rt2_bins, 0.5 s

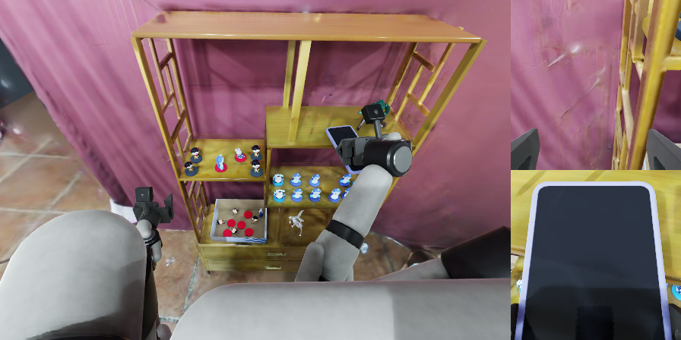R 564 -229 629, 79 16 -59, 19 -98 0, 86. L 561 365 426, 99 -1 -17, -1 -100 0, 63. Base. Camera 60 63 1036, 72 -2 -70, -2 -100 1

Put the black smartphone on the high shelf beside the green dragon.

0 169 149 135 127 136 122 56 128 128 128 128 128 128 73 128 128 128
